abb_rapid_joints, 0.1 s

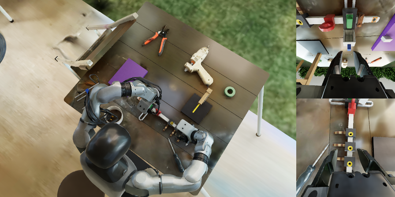R joints -86 -67 92 24 51 -10 63, 301 -136 40, -3 61 -79, 100 3 -1, 50. L joints -129 37 -121 21 5 -34 -47, 359 49 97, 36 0 -93, 4 100 1, 27. Camera 51 -151 1237, 23 19 -96, 61 -79 -1
T_ROB_R: MoveAbsJ [-86.4,-66.6,92.3,23.6,50.7,-9.9,63.4], vmax, fine, tool0;
T_ROB_R: g_MoveTo 49.7;
T_ROB_L: MoveAbsJ [-129.0,36.7,-120.9,21.4,4.6,-34.3,-46.7], vmax, fine, tool0;
T_ROB_L: g_MoveTo 27.2;

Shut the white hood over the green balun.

T_ROB_R: MoveAbsJ [-85.2,-66.4,91.3,25.8,53.0,-10.8,63.7], vmax, fine, tool0;
T_ROB_L: MoveAbsJ [-128.8,37.1,-121.0,21.7,4.8,-34.2,-46.4], vmax, fine, tool0;
T_ROB_L: g_MoveTo 26.3;
